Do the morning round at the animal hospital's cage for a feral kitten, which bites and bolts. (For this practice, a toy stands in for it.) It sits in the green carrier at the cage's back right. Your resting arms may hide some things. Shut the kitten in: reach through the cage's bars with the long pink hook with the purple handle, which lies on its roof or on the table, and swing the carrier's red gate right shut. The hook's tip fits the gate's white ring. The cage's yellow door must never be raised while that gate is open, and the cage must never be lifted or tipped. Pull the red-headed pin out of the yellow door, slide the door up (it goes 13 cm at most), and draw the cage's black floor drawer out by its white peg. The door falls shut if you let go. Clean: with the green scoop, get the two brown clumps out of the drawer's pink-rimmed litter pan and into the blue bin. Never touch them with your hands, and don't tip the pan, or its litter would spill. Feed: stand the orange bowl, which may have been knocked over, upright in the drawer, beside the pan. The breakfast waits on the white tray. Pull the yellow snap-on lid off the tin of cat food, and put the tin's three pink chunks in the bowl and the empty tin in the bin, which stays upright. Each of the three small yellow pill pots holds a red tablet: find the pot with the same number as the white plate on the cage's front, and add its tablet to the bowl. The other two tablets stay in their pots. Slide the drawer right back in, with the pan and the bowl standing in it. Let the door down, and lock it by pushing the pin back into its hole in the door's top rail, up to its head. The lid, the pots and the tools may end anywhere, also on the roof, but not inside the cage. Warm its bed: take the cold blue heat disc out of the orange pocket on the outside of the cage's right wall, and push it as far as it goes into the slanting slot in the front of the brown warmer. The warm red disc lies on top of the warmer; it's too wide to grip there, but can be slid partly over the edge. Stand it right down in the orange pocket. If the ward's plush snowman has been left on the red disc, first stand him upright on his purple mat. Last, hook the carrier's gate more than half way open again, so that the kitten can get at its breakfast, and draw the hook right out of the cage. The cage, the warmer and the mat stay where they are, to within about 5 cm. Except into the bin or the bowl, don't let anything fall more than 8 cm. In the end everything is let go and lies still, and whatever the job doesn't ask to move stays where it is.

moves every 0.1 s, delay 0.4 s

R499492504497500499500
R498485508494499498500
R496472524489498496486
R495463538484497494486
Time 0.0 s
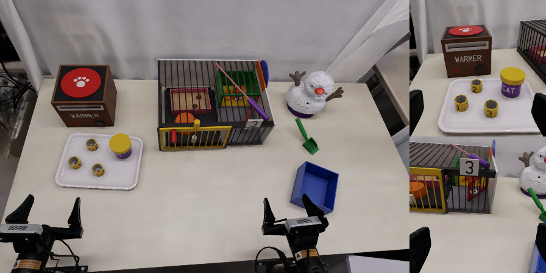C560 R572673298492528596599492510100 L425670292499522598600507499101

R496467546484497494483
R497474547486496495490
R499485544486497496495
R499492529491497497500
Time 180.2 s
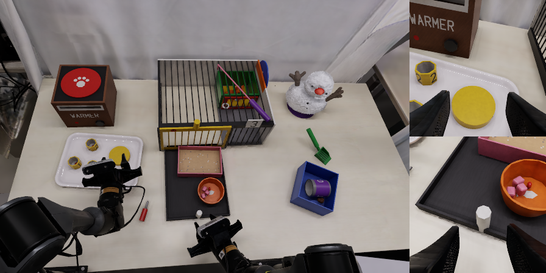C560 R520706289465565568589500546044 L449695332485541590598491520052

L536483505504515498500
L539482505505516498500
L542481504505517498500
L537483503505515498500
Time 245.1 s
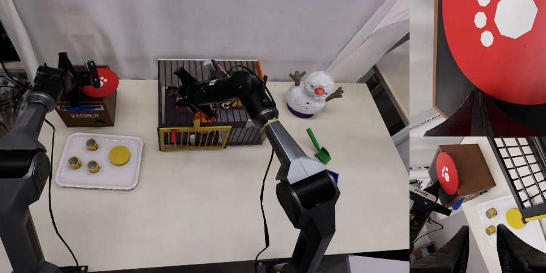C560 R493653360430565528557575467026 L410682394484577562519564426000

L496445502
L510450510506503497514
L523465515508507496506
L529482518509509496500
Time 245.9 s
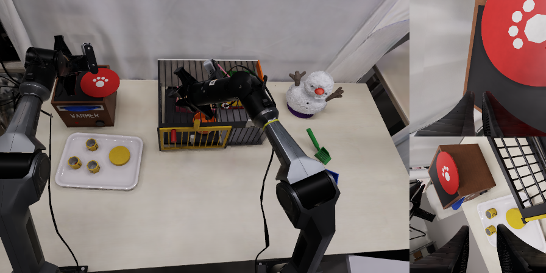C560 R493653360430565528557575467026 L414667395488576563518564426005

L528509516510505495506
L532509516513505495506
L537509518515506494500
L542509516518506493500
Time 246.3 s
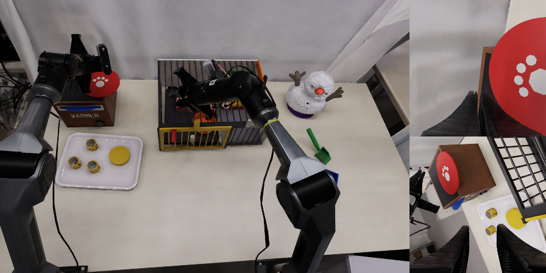C560 R493653360430565528557575467026 L425667400498571571513570430003

L542509514520504493500
L533508511518502494500
L529508507520499495506
L526509503522496496506
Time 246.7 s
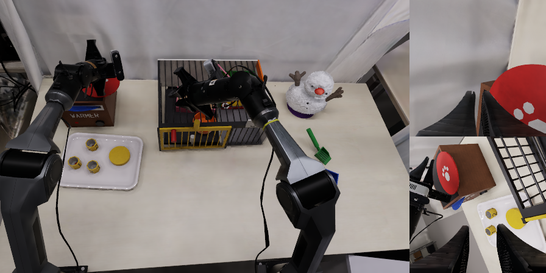C560 R493653360430565528557575467026 L435672404506563577512576436006

L518511496524491497506
L511513489524488499500
L498511482522485503505
L488508477521483506500
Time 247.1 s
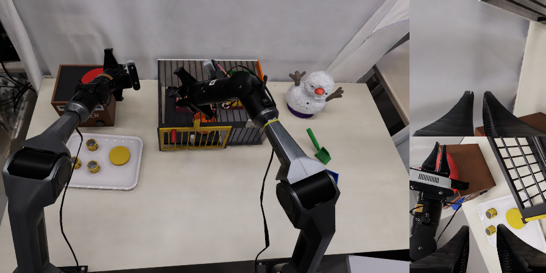C560 R493653360430565528557575467026 L449676406513546588514587452010

L481504474518483508500
L479501475516484509500
L480499479513486508500
L483498482510489507500
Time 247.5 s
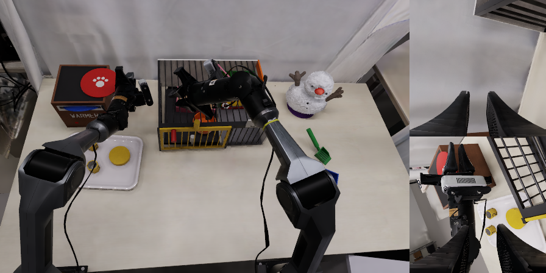C560 R493653360430565528557575467026 L455682401503526597516595474017

L486497485508491506500
L488497488507493506500
L490497490506494505500
L491498491505494504500
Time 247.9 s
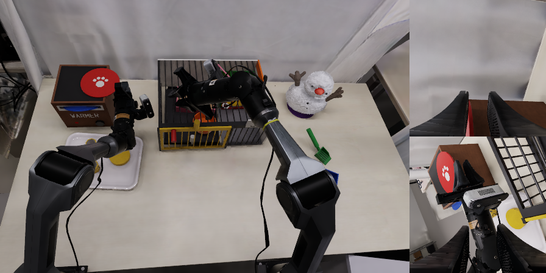C560 R493653360430565528557575467026 L450684393487511598509599490018

L492499491504495504500
L492499492504495504500
L492499492504495504500
L494498494504496503500
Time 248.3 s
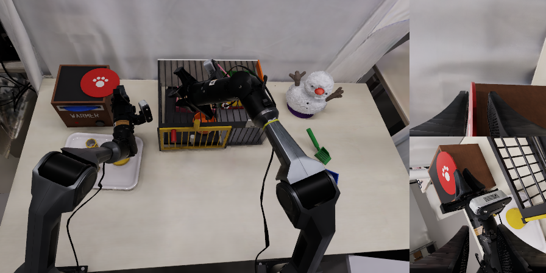C560 R493653360430565528557575467026 L448683389480505598504600495018

L496499497504497502500
L496499499503498501500
L497499499
L497499500
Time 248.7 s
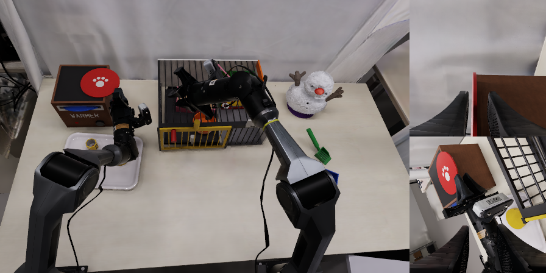C560 R493653360430565528557575467026 L446683386476503597501600497018

L497499500
L497499500
L498499500
hold
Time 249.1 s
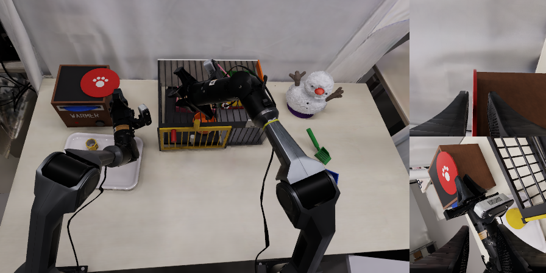C560 R493653360430565528557575467026 L446683386475502597500600498018

hold
hold
hold
L495499513
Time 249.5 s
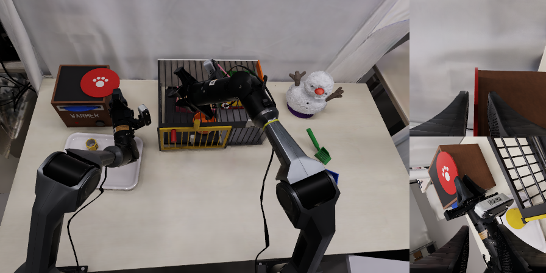C560 R493653360430565528557575467026 L445683386474500597499600500018

L492498523
L492498522
L493498519
L496499516
L499499514
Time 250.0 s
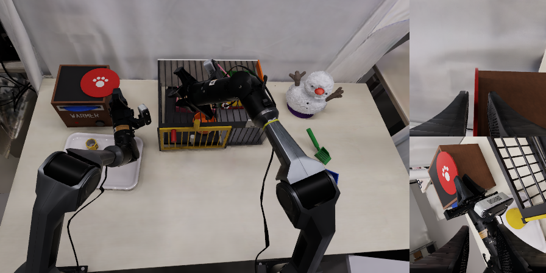C560 R493653360430565528557575467026 L445683387474500597500600500018

L499498512
L500499509
L500499506
L500499504
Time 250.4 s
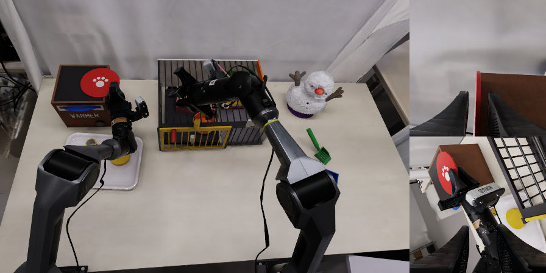C560 R493653360430565528557575467026 L442683393473500596501600501018

L500499503
L500499503500501501482
L500499503500501501482
L500499503500500501494
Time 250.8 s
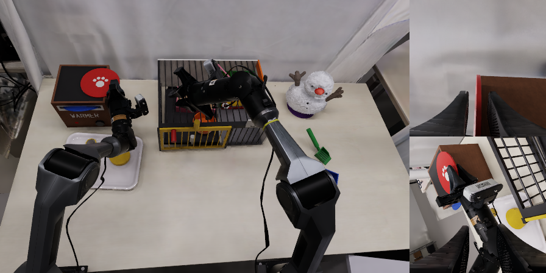C560 R493653360430565528557575467026 L442683395473500596501600501018

hold
hold
hold
L499487500
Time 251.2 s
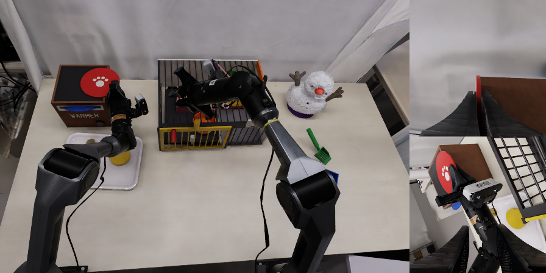C560 R493653360430565528557575467026 L442683395474500597500600500004

L499474499
L499475499
L499479499
L498489499
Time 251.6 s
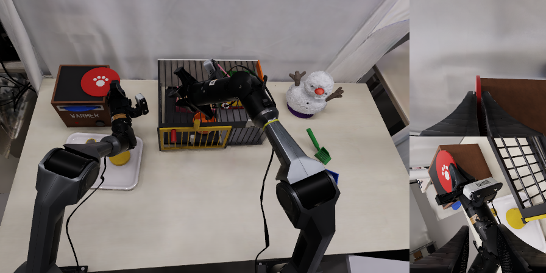C560 R493653360430565528557575467026 L442683396474500597500600500004

L498494499
L499493499
L498493499
L499494499
